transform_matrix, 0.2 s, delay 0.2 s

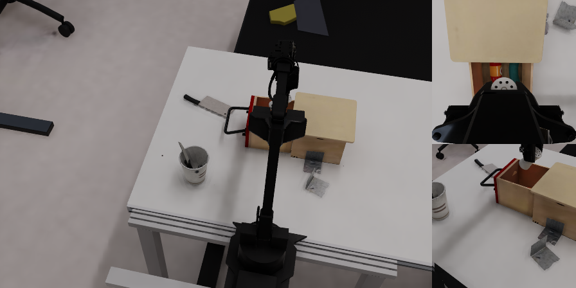R 379 10 157, -1 -8 -100, -100 -1 1, 29. Camera -529 -17 1118, 60 13 -79, 21 -98 -1
matrix: 0.014 -1.000 -0.008 0.379 -0.997 -0.013 -0.081 0.010 0.081 0.009 -0.997 0.157; gripper: 0.029

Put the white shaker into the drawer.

matrix: 0.003 -1.000 -0.009 0.382 -1.000 -0.003 0.002 0.018 -0.002 0.009 -1.000 0.111; gripper: 0.000
